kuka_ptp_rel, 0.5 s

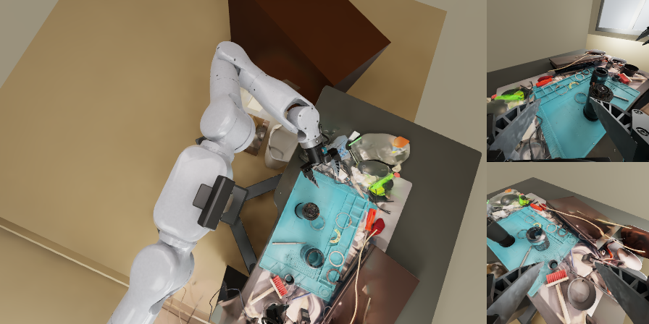R joints 14 9 -20 -126 78 43 8, 397 -257 210, 57 36 -74, 55 -84 2, 82. L joints 140 -35 -124 -132 -50 25 -21, 363 219 184, 72 -52 -46, -59 -81 0, 83. Camera 120 14 1039, -7 17 -98, 92 39 0

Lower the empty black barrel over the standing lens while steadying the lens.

R: PTP_REL {A1 -1.12, A2 -17.91, A3 -1.37, A4 3.40, A5 11.49, A6 1.23, A7 -11.92}
L: PTP_REL {A1 1.93, A2 0.25, A3 12.01, A4 3.95, A5 9.10, A6 -14.84, A7 -2.22}
